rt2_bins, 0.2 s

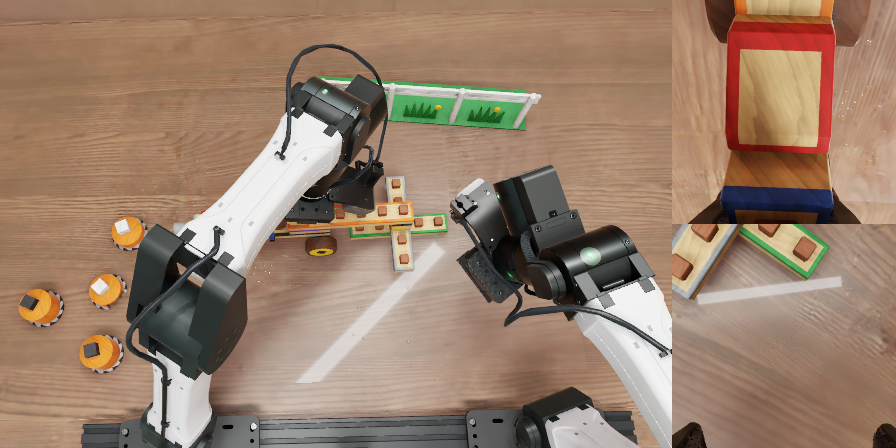R 234 -168 167, 34 12 -93, 59 -80 11, 58. L 317 93 139, 0 28 -96, -100 -3 -1, 31. Camera 20 38 903, 33 -1 -94, -2 -100 0

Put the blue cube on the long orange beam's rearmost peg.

0 128 128 128 128 128 128 98 128 128 124 130 131 128 255
